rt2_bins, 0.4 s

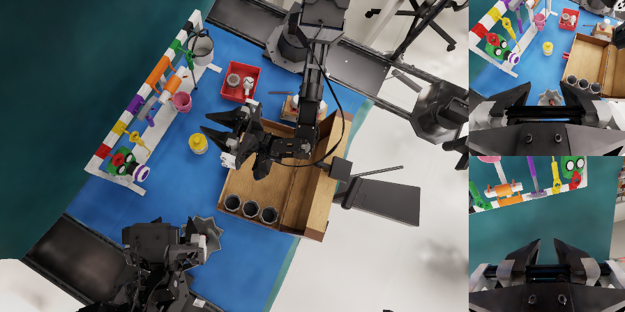R 36 40 342, 97 18 -14, -15 97 19, 27. L -1 254 282, 35 -61 -71, -86 -51 1, 59. Camera -118 201 891, 12 -22 -97, -87 -49 0

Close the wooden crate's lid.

0 72 100 173 170 124 142 151 128 128 128 128 128 128 31
